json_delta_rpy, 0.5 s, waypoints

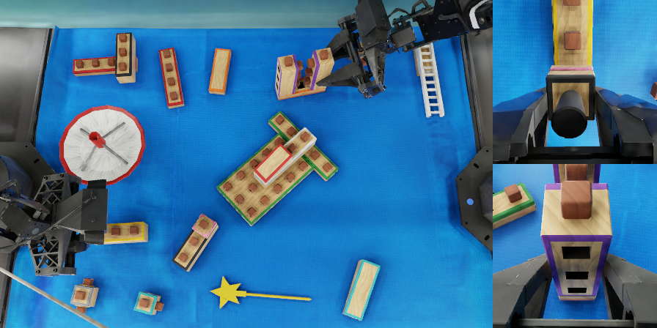R 240 -125 51, -19 84 -51, 98 21 -2, 31. L -65 274 64, 2 -26 -97, -100 -7 0, 30. Camera -174 -5 791, 30 2 -95, 2 -100 -2

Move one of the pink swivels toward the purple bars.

{"right": {"position": {"x": -0.2, "y": 0.0, "z": 0.1}, "rotation": {"roll": -0.1, "pitch": 0.1, "yaw": 0.1}, "grip": 0.00}, "left": {"position": {"x": -0.7, "y": -1.2, "z": -2.1}, "rotation": {"roll": 0.0, "pitch": 0.1, "yaw": 0.1}, "grip": 0.00}}
